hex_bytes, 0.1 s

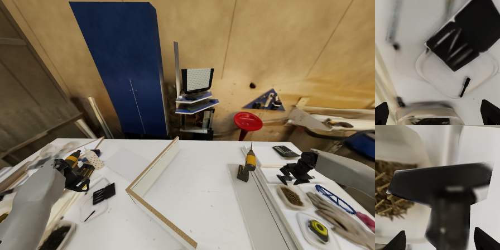R 665 669 352, -1 100 -1, -7 1 100, 65. L -633 667 292, 0 100 0, 98 1 -20, 89. Base. Camera 821, 0 58 82, 100 0 0

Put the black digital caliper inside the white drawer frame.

8C87B87FF7FB80C7CDB7880080080080080080002C800800800
